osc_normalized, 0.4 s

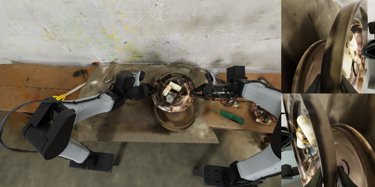R 349 -159 115, 14 87 -47, 15 -49 -86, 17. L 343 34 121, 38 -80 -47, -13 -55 82, 21. Camera 8 16 732, 46 12 -88, 11 -99 -8

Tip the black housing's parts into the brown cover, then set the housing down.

[0.000, 0.001, -0.004, 0.000, 0.000, 0.000, 1.00, 0.012, -0.005, 0.016, 0.006, -0.023, 0.007, 1.00]
